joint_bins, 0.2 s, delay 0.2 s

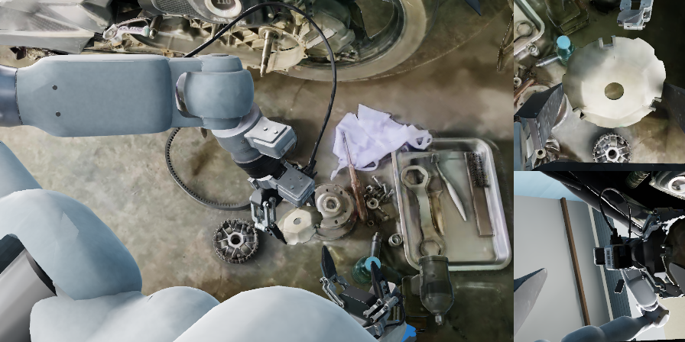R joints -47 64 -50 66 116 -28 -85, 295 63 374, 31 70 65, -15 71 -69, 101. L joints 52 -16 4 -119 -24 28 55, 290 155 332, -1 -58 -81, -99 -9 7, 81. Camera 74 48 1208, 25 24 -94, 69 -73 0

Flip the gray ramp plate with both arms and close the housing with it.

126 126 131 130 126 126 127 255 124 123 139 132 155 119 135 101
